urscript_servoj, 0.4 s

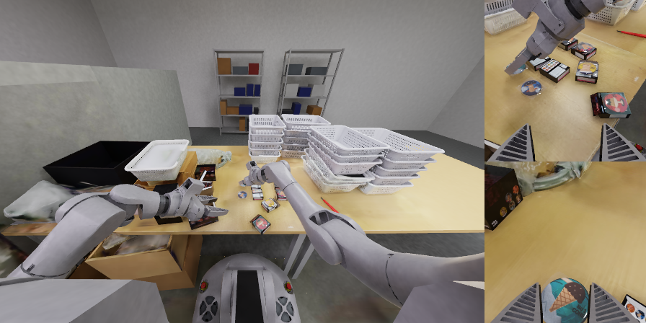R joints -41 0 -22 -75 5 -57 12, 570 16 47, 61 36 -71, 48 -88 -4, 54. L joints 93 40 -14 -148 -22 65 -38, 276 123 168, 51 -57 -64, -75 -67 0, 77. Base. Camera -116 24 652, 84 0 -54, 1 -100 0
servoj([-0.7083, -0.0067, -0.3839, -1.3115, 0.0840, -1.0016, 0.2053]) # right
rq_move(141) # right
servoj([1.6304, 0.6937, -0.2475, -2.5909, -0.3922, 1.1261, -0.6690]) # left
rq_move(92) # left
set_base([0.000, 0.000, 0.0000])

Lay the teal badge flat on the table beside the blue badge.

servoj([-0.7081, 0.0096, -0.3914, -1.2162, 0.0807, -0.9094, 0.1987]) # right
rq_move(146) # right
rq_move(89) # left
set_base([0.000, 0.000, 0.0001])
